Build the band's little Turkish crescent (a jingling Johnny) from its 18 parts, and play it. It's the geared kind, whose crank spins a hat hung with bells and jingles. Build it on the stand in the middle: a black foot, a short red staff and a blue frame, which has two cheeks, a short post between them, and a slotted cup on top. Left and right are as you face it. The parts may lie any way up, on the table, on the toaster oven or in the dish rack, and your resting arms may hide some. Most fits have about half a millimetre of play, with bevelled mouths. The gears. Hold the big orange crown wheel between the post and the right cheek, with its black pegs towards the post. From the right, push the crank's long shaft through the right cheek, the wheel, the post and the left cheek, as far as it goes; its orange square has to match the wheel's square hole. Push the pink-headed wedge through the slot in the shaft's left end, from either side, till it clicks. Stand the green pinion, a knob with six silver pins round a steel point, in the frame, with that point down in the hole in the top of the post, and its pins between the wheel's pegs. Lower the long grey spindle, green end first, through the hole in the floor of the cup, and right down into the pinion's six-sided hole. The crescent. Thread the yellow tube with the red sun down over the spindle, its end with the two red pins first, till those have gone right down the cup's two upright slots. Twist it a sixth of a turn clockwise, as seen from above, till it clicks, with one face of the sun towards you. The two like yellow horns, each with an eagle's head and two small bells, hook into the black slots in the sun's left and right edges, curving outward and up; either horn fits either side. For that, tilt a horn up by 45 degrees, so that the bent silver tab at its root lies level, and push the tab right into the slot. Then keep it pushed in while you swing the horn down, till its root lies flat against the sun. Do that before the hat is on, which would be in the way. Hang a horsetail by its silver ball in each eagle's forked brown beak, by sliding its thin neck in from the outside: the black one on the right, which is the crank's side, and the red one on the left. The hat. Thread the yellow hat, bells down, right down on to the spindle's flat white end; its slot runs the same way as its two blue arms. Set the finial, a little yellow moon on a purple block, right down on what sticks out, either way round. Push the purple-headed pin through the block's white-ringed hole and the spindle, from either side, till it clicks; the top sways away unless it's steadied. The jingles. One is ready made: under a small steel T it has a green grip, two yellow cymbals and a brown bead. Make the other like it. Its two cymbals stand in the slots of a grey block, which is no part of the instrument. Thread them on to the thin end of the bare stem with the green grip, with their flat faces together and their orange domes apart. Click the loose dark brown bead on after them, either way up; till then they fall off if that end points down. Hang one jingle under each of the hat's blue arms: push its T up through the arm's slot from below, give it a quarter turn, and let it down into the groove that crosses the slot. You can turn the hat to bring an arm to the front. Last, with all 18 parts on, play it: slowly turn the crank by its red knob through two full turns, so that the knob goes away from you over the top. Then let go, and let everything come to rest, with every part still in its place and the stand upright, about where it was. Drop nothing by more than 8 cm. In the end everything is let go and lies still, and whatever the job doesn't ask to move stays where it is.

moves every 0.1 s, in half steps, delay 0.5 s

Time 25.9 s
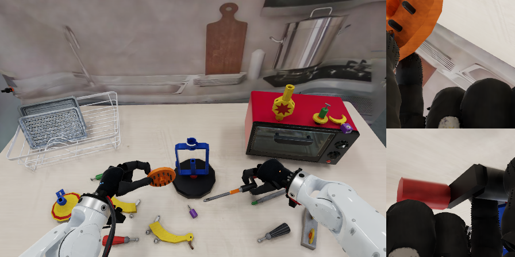C547 R542658333433572480527499404015e599606231 L468632329590537524474500597007e400599214

R510486516503504502490 L527500495518518522496
R509488515 L518500496510510513496
R508486516504504501490 L515500497510510510496
R505484517 L517502495512512514496
R505484517503504502490 L515502497512510514496
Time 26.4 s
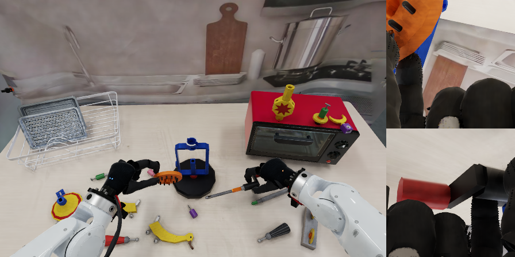C547 R544657334433572483524500403015e600605230 L475631328582554518494477597007e398598219

R504486514 L511502496507506508496
R504486514 L511502496505506507496
R506486515503504500490 L514504496509510512496
R508486516 L515502497510510513496
R506484515 L512502497509508512496
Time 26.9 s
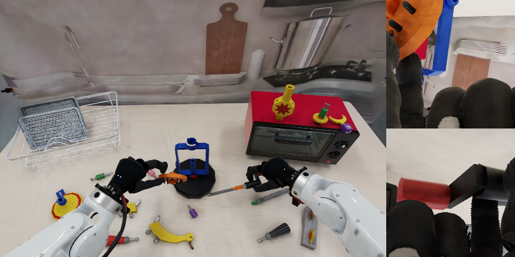C547 R545657336432572485522500402015e600605231 L479631327576563517507466594007e397597223

R503486512 L510502497503504505496
R503488510 L504502498
R503488510
R503488510
R503488510
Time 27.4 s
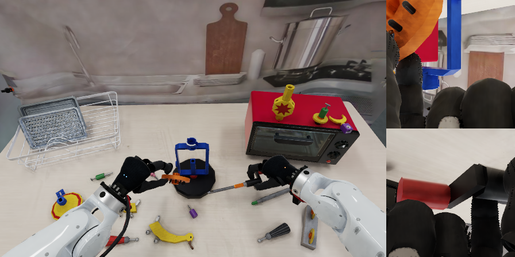C547 R546657337433573486520500402015e600605231 L482631327571568517516461590007e397597225

R501492506
R500496503
R500496503
hold
hold
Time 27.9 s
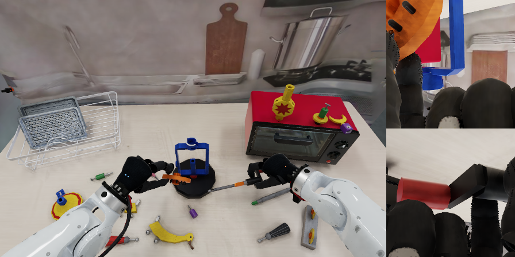C547 R546656338432573487520500402015e600605231 L482632327570569517518460590007e397597225

hold
hold
R503498505500502500490 L510502497509508512497
R505496509500504500490 L521502496517516521497
R509496512500506500490 L522502497520518523497
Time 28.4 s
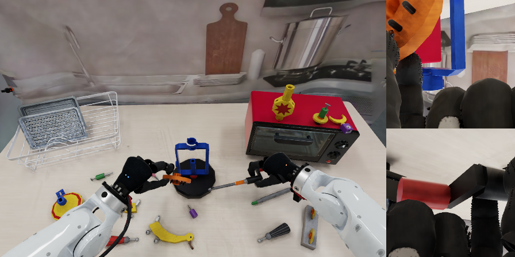C547 R546655338432572487520501402015e600605232 L482632327570569517518460590007e397597226

R509496512 L521504496519516525497
R510496513500504500490 L521504496519516525497
R510498513 L521502496520518523497
R510498510501504498490 L518502496520518523497
R511498509501506498490 L517504498519516525497
R512496507 L517504498519516525497
R511498506498504499490 L518502496519518525497
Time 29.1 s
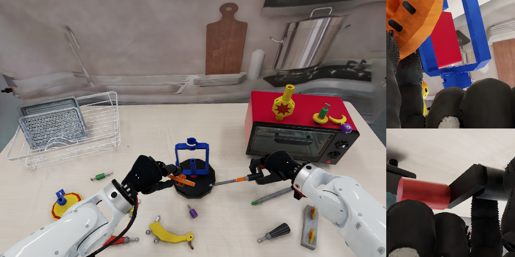C547 R548654341431572490516502401015e599605232 L488633325557580520540452579007e397596230

R511500506 L517504495519518525497
R512498507501504498490 L517504495519516525497
R513498506 L517506495519516525497
R512498504501504498490 L517504495519518525497
R512498504500506500490 L515504497517518524497
